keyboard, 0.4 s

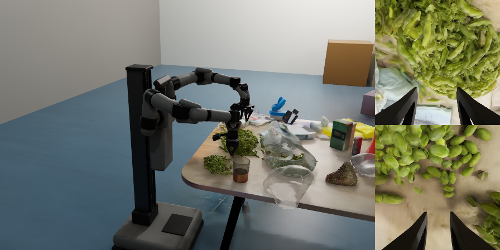R 246 779 1683, 1 100 -2, 13 1 99, 25. L 341 658 1911, 0 100 0, -66 0 76, 44. Base. Camera 830, 0 34 94, 100 0 0

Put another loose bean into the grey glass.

R> a4 f24 w9 q3 j1
